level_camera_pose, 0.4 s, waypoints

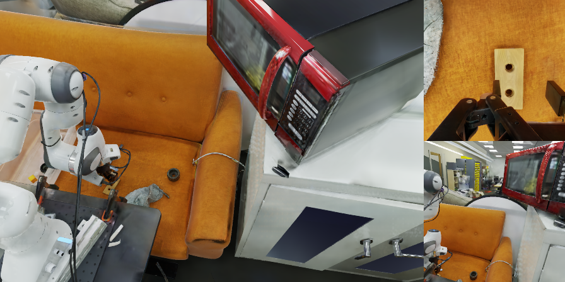R -472 1229 548, -7 99 -14, -92 -1 40, 55. Camera 1339, 0 85 52, 100 0 0
R382807387493599486408499540055

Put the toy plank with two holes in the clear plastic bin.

R384819387494599488407499537054
